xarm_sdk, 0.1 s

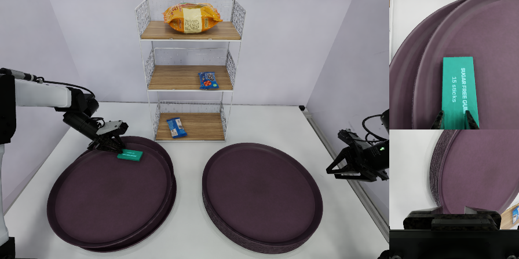R 247 -379 149, 19 49 -85, 7 86 50, 33. L 388 266 76, -8 -70 -71, -99 16 -4, 21. Camera -84 5 589, 75 0 -66, 1 -100 1
right.set_servo_cartesian([246.7, -378.9, 149.3, 149.4, 7.6, 171.1])
right.set_gripper_position(295)
left.set_servo_cartesian([387.6, 265.5, 75.8, -176.9, -44.5, -101.2])
left.set_gripper_position(186)

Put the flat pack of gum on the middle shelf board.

right.set_servo_cartesian([246.5, -378.8, 149.1, 149.4, 7.6, 171.1])
right.set_gripper_position(305)
left.set_servo_cartesian([384.0, 266.4, 61.0, -180.5, -44.4, -98.7])
left.set_gripper_position(183)
